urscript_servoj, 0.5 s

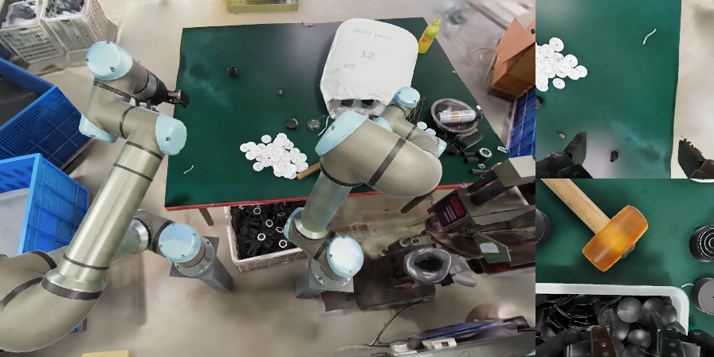R joints 55 -79 114 -130 -86 67, 517 -434 102, 11 1 -99, 98 -19 11, 40. L joints 73 -126 112 -104 -83 -15, 379 318 420, 48 -2 -88, 0 100 -2, 88. Camera -200 -31 1050, 47 3 -88, 8 -100 1
servoj([0.9589, -1.3768, 1.9833, -2.2638, -1.5043, 1.1685]) # right
rq_move(139) # right
servoj([1.2705, -2.1981, 1.9472, -1.8229, -1.4523, -0.2597]) # left
rq_move(0) # left

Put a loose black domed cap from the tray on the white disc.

servoj([0.9657, -1.3120, 2.0090, -2.3537, -1.5053, 1.1740]) # right
rq_move(138) # right
